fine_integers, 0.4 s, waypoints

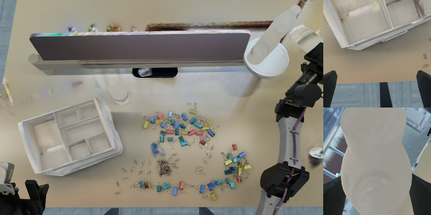R 705 -581 263, 70 -65 29, -12 -52 -85, 65. L 262 341 366, 68 -4 -73, -4 -100 1, 87. Camera 316 -3 1002, 24 -1 -97, 0 -100 1
70521,-58120,26330,-10481,13667,-22910,6498,26234,34142,36561,29020,-588,11407,8656

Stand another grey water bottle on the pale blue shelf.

71007,-58327,24932,-10263,13915,-22749,3902,26328,34881,35887,29316,-67,10969,8669
